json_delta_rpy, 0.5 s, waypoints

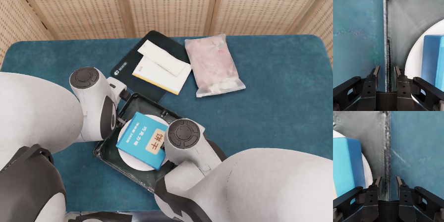R 294 -4 44, -1 0 -100, -40 -91 0, 26. L 404 246 40, -1 1 -100, -41 -91 -1, 26. Camera 167 6 847, 35 6 -94, 12 -99 -2

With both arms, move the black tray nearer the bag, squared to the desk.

{"left": {"position": {"x": -1.4, "y": -1.3, "z": 5.7}, "rotation": {"roll": -0.5, "pitch": -0.3, "yaw": 0.4}}}
